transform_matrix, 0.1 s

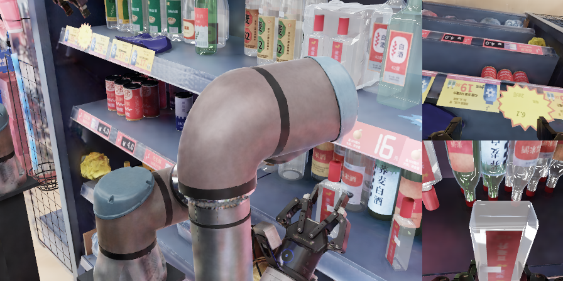R 249 -604 509, 75 -2 66, 3 100 0, 49. L 368 361 730, 50 -2 -87, 0 100 -3, 88. Camera -454 -932 947, 68 61 -40, 67 -75 0
right matrix: 0.664 0.030 0.747 0.249 -0.021 1.000 -0.022 -0.604 -0.748 -0.002 0.664 0.509; gripper: 0.049
left matrix: -0.866 -0.001 0.500 0.368 -0.015 1.000 -0.023 0.361 -0.500 -0.028 -0.866 0.730; gripper: 0.088

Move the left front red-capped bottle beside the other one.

right matrix: 0.688 0.054 0.724 0.261 -0.034 0.999 -0.042 -0.615 -0.725 0.004 0.689 0.490; gripper: 0.009
